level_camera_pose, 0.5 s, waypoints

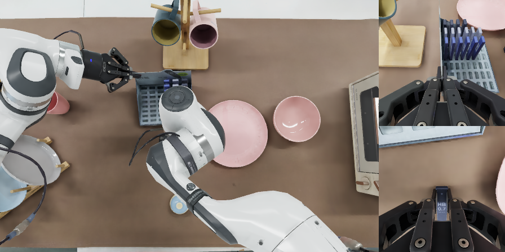R -28 840 28, -2 97 -26, 100 0 -7, 17. L -160 726 241, 77 64 1, 1 0 -100, 3. Camera 854, 0 99 12, 100 0 0
R493710257498597474600500493017 L460681310577564501501500400003

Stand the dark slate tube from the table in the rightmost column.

R492694257501600492600499500000 L459682310577564500501499400000
